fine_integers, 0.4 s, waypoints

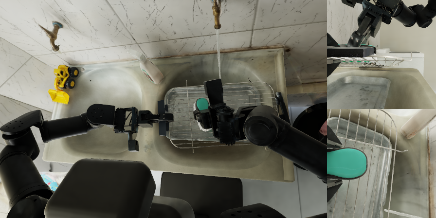R 352 -112 123, 41 39 -83, 28 -92 -29, 50. L 329 22 126, 9 -99 -10, 1 10 -99, 14. Camera 145 -196 867, 27 30 -91, 8 -95 -29
35152,-11197,12272,-26894,-2958,-6640,4966,32913,2167,12602,-870,22759,-20575,1416

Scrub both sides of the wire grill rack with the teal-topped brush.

35638,-16479,10766,-27280,-1706,-6541,144,32916,2277,12391,-913,22818,-20502,0
